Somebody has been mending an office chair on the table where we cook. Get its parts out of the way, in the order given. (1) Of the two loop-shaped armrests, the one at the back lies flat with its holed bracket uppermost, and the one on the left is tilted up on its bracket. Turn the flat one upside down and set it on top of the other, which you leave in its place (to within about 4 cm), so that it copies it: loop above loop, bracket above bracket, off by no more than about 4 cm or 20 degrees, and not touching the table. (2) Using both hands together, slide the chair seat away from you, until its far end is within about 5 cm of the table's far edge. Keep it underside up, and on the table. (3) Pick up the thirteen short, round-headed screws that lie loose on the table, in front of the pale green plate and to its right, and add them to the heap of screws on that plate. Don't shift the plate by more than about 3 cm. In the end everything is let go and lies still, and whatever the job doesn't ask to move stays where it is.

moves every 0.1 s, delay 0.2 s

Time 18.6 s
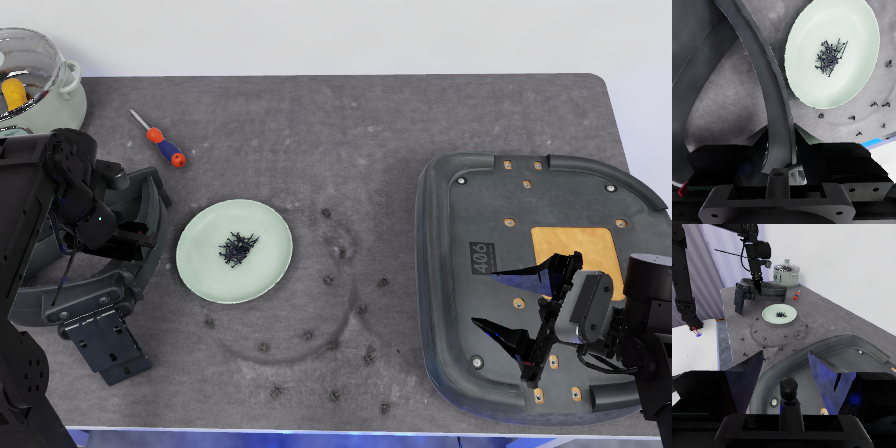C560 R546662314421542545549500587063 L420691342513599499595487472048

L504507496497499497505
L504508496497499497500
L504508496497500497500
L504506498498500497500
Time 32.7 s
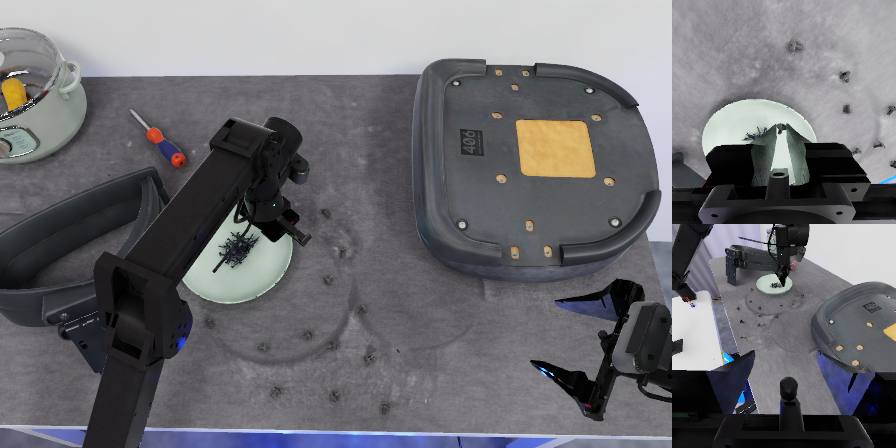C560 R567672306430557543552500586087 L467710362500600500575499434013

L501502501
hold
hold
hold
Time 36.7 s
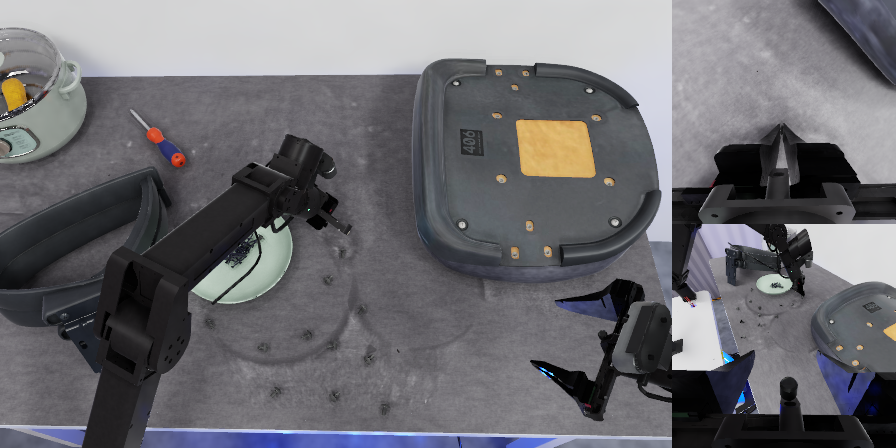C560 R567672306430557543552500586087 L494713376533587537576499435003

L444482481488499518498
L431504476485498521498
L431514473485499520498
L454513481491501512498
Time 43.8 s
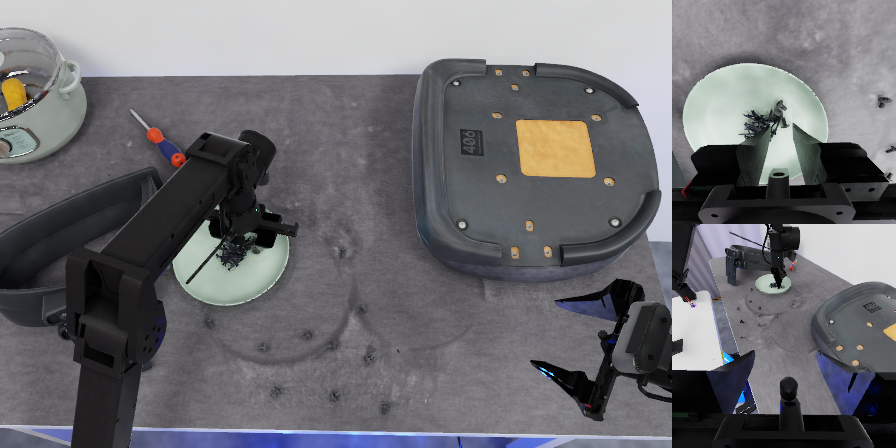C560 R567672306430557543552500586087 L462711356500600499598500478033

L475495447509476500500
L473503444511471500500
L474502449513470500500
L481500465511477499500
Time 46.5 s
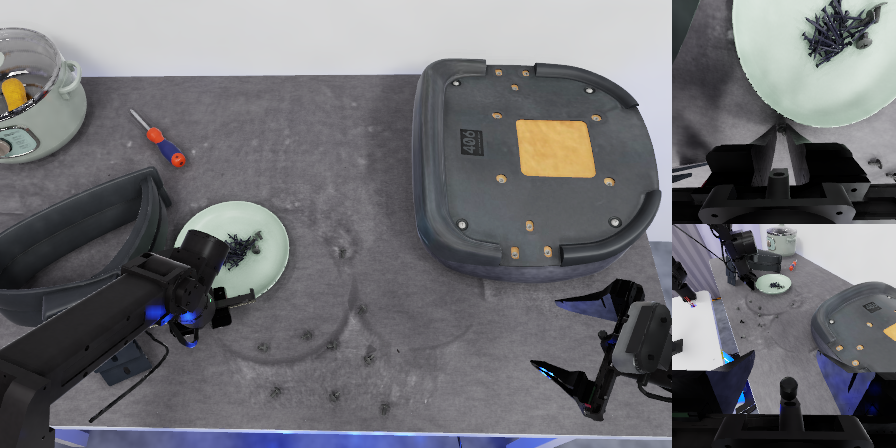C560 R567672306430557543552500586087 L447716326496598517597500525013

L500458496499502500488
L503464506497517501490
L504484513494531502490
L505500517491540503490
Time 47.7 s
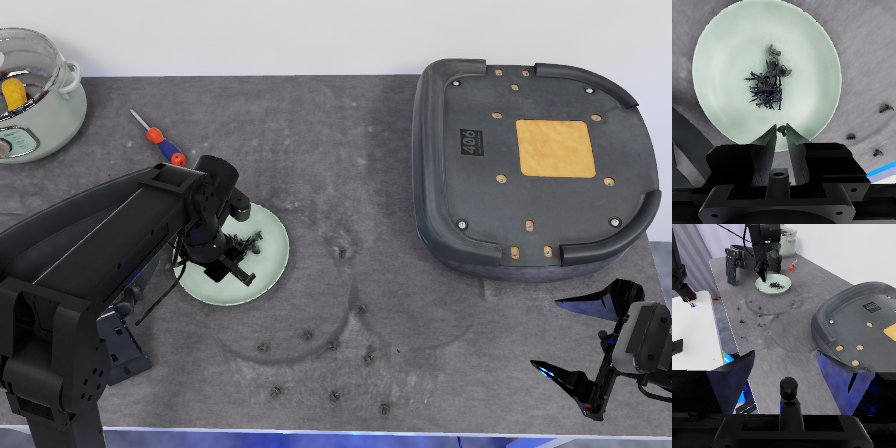C560 R567672306430557543552500586087 L452710346498600501574502433013

L503503502
L503500500
L503500499
L503500499
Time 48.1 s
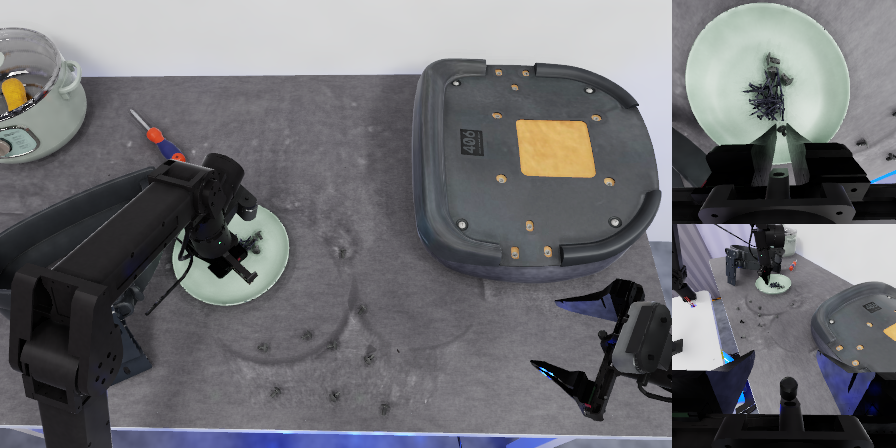C560 R567672306430557543552500586087 L452712347498600501573502432013

L503500499
hold
hold
hold
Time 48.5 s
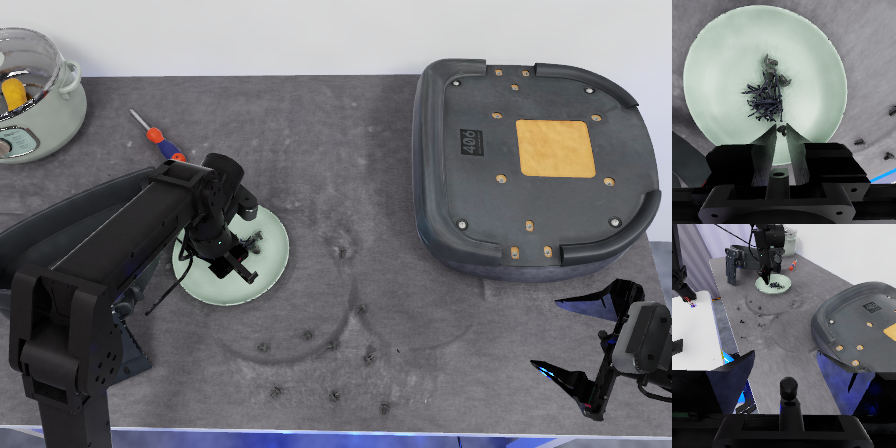C560 R567672306430557543552500586087 L453712347500600500573500432013

hold
L500500500500500500522
L500500500500500500522
L505488490500505500516
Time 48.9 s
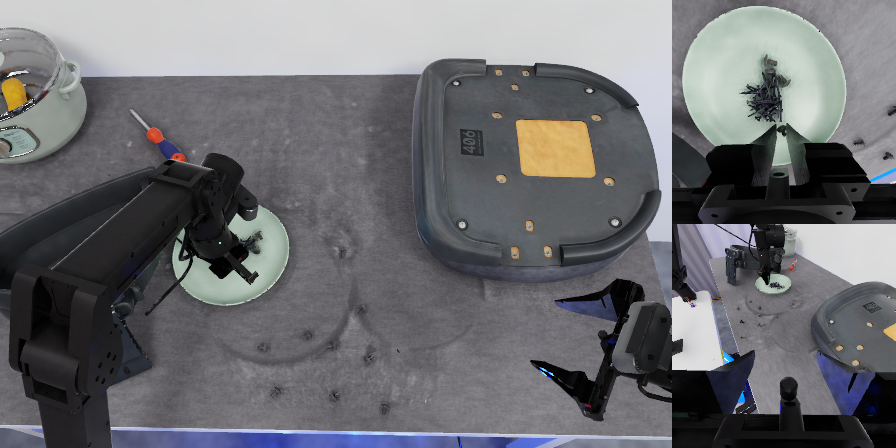C560 R567672306430557543552500586087 L453712347500600500573500432018

L511476481500510500500
L518481468500524500500
L523494460499535501500
L525503457499541501500
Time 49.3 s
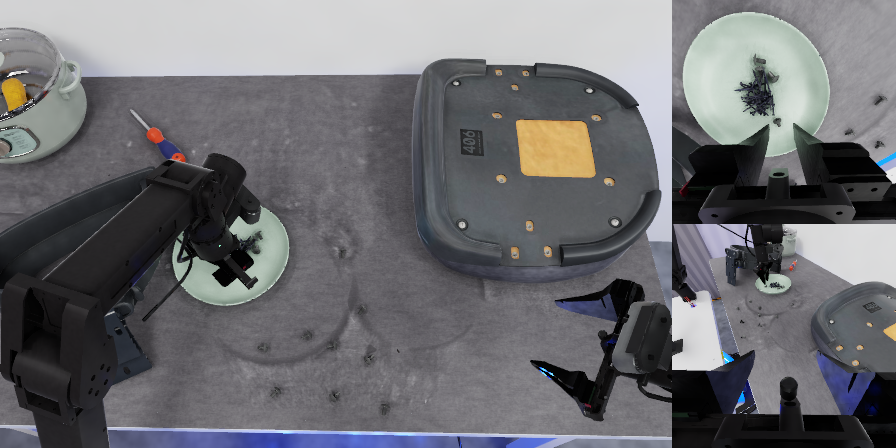C560 R567672306430557543552500586087 L456706341500600501563501422033

L525502459501542500500
L525501460502542499500
L524501460501542499500
L518500471501532500500
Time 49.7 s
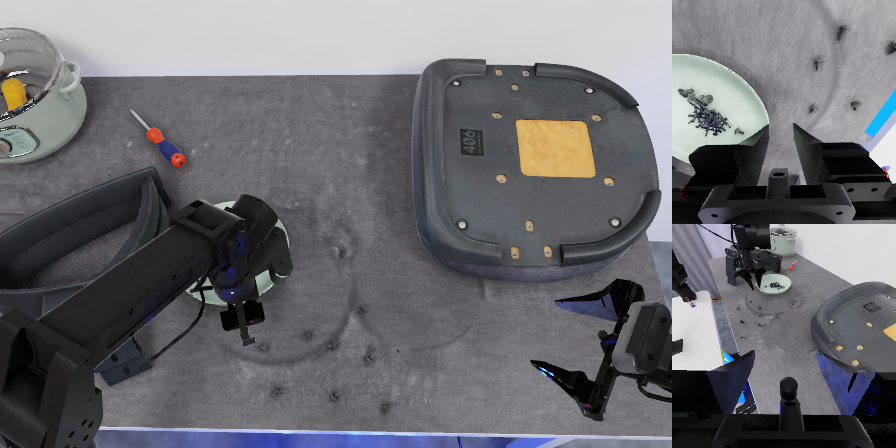C560 R567672306430557543552500586087 L466707322500600499514499401033

L512499482501521500500
L505499493501510500500
L501499498500504500500
hold
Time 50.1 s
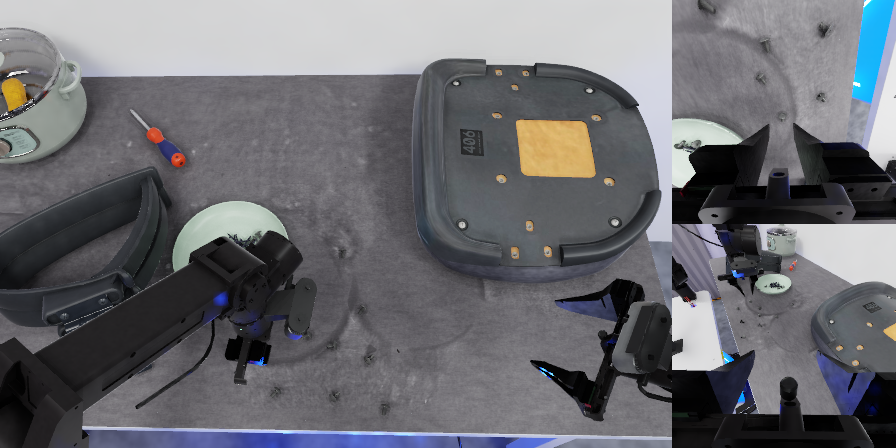C560 R567672306430557543552500586087 L471707314500600499482499402033

hold
hold
L500514501
L500528501
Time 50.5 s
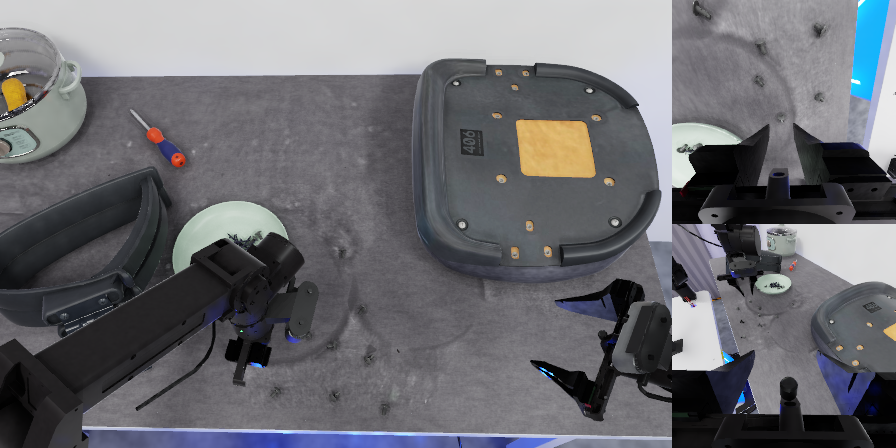C560 R567672306430557543552500586087 L471708314500600499482499402033

L500527501
L500517502
L501508502501500499466
L500505500500500500466
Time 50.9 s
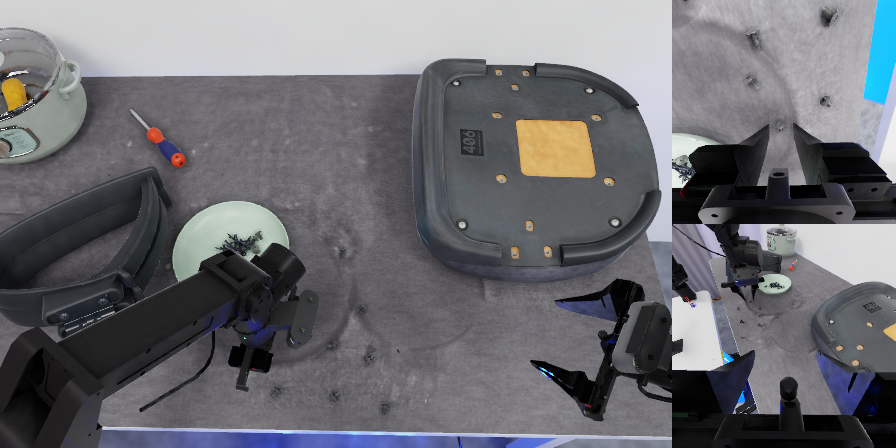C560 R567672306430557543552500586087 L471716314500600499482500402026

L500502500500500500481
L500501500500500500488
L499481500500500500488
L499461500500500500488
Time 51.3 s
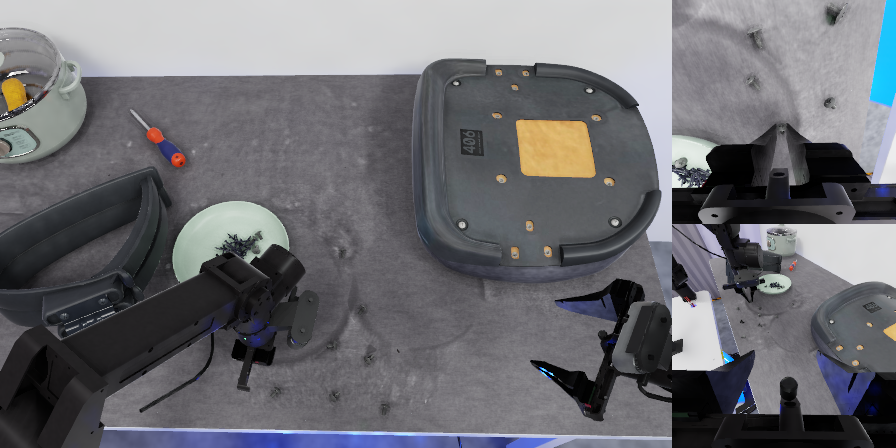C560 R567672306430557543552500586087 L471716314500600500482500402013

L489465520500494500490
L479482539499489501490
L472496552498485501490
L472499555498485501490
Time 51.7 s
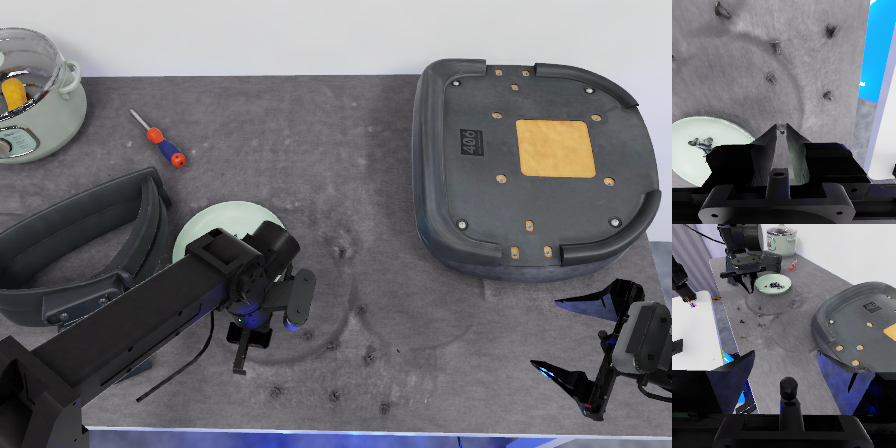C560 R567672306430557543552500586087 L467705326501600501492501400013

L475508552499488501490
L477516546499491501490
L485518529499495501490
L491516516
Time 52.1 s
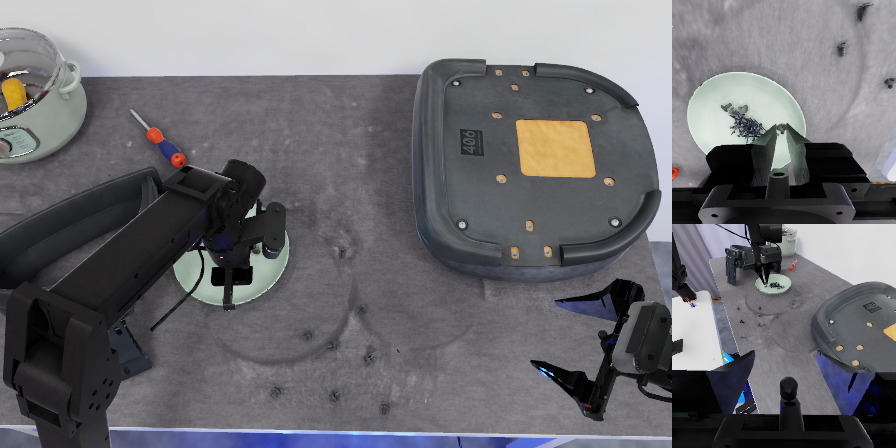C560 R567672306430557543552500586087 L458708346501600501508501400013

L497508507
L500503503
hold
hold
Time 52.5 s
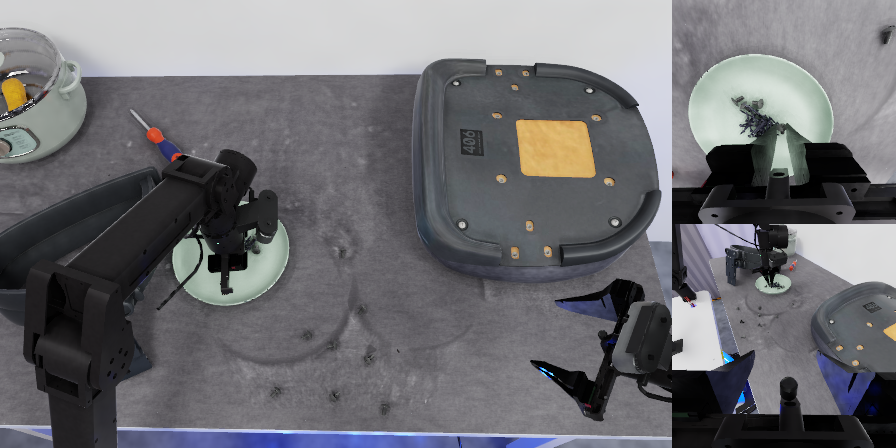C560 R567672306430557543552500586087 L457711349501600500508500400013

hold
L500501500499501500522
L500500500499500500522
L512489489499498500516
L523477478499496500500
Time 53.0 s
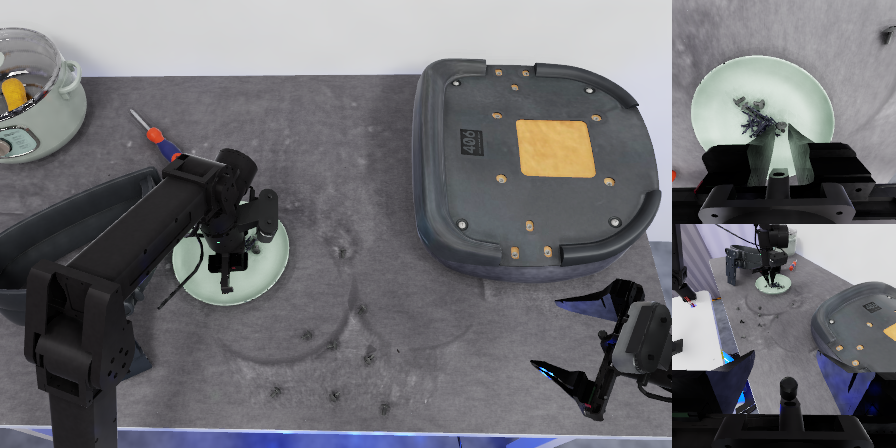C560 R567672306430557543552500586087 L457711349501600500508500400032

L542481462500491500500
L552493452500486499500
L557503448499483499500
L557502451500482499500
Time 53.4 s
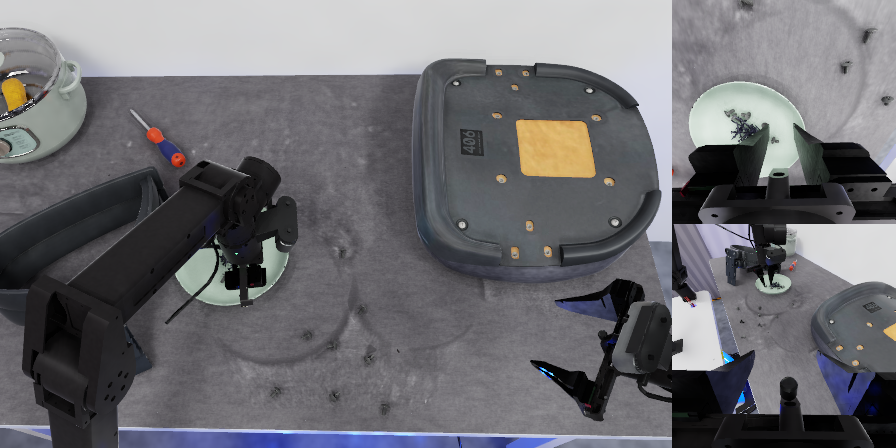C560 R567672306430557543552500586087 L473707333500600499517499401034

L542500465501485499500
L527499478501488499500
L510498493501492499500
L504498499501496499500
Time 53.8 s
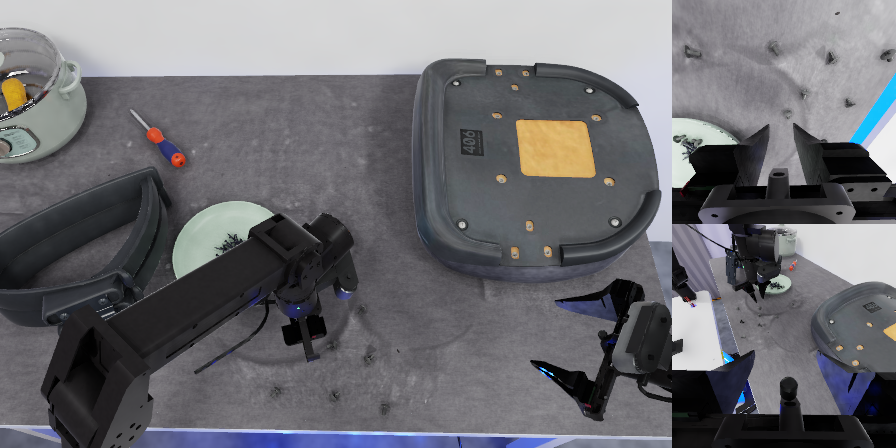C560 R567672306430557543552500586087 L488708320499600499530499405034

L500498502
L500498502
L500498501
L500498501
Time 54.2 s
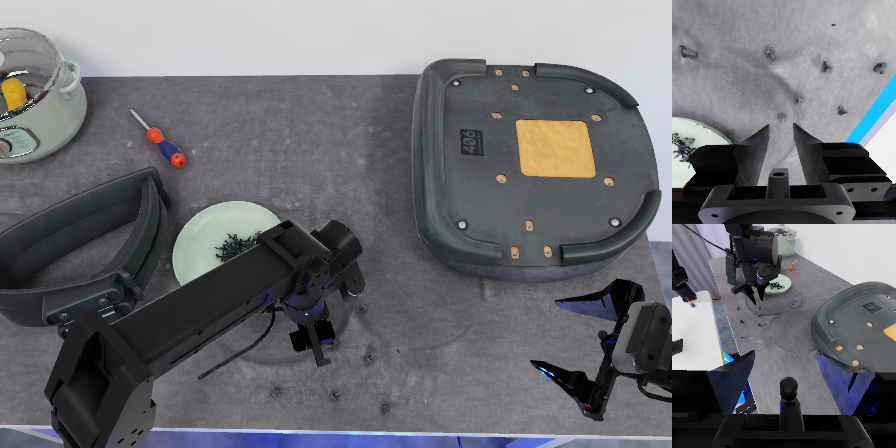C560 R567672306430557543552500586087 L488707319500600499532499405034

L500498501
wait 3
L500514500
L501529499
L501527500
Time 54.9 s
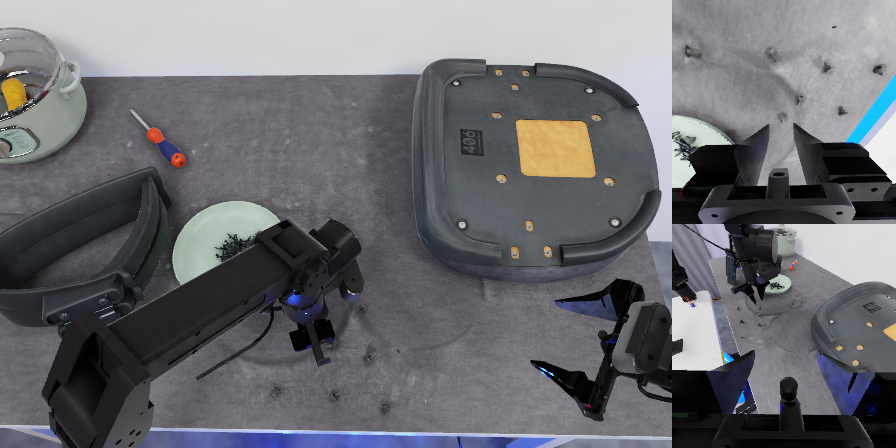C560 R567672306430557543552500586087 L488708320500600500533500406034

L502519501
L502509501501500500466
L501506500500500500466
L500503500500500501481
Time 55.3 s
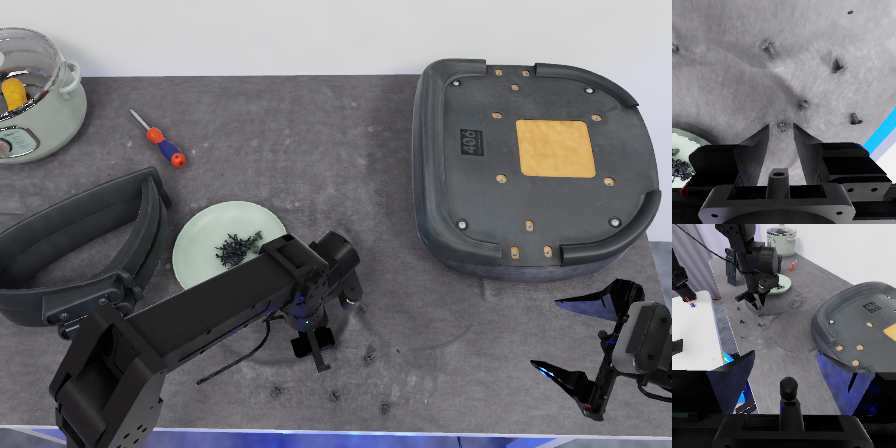C560 R567672306430557543552500586087 L488716320501600500533500406019

L501503499500500501488
L499481500500500501488
L497459502500499501488
L478465521500490500490
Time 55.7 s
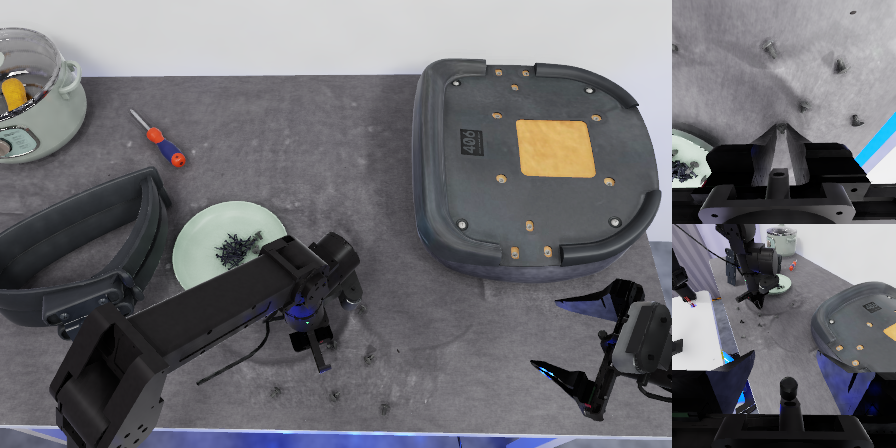C560 R567672306430557543552500586087 L488714320500600500534500406013

L459483539499480501490
L446499551498473502490
L448502552498473501490
L453508548499478501490
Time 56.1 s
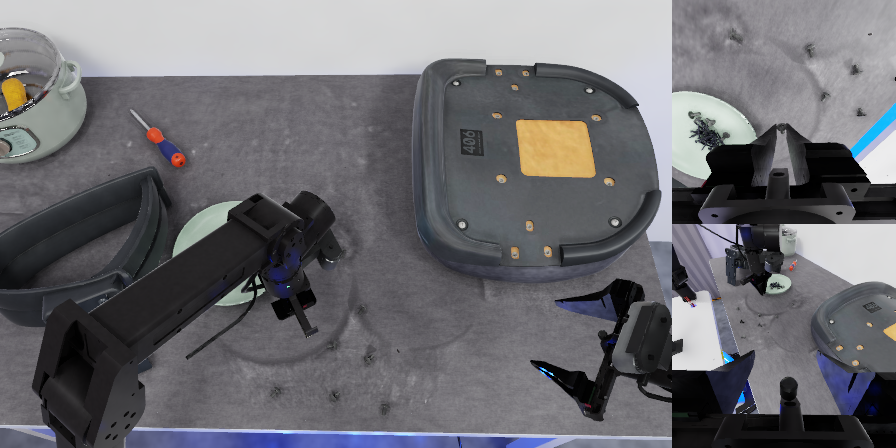C560 R567672306430557543552500586087 L477705334501600501554500416013

L456515544499481501490
L471518528499490501490
L485517515499497501490
L496510506
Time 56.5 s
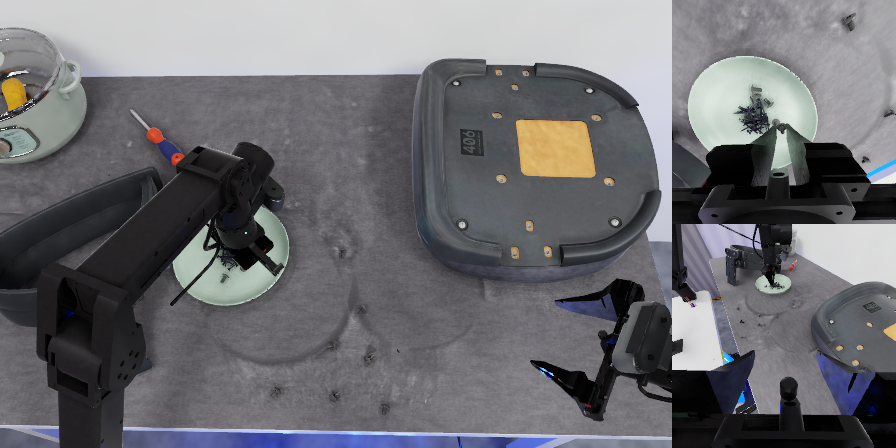C560 R567672306430557543552500586087 L460709351500600500574500433013

L500505503
hold
hold
hold
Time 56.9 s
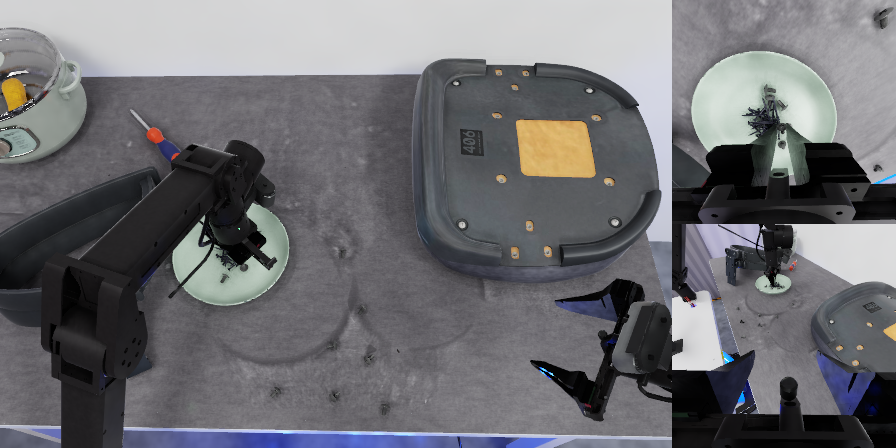C560 R567672306430557543552500586087 L459711352500600500574500432013

hold
hold
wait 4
L500500499500500500522
L500499500500500500522
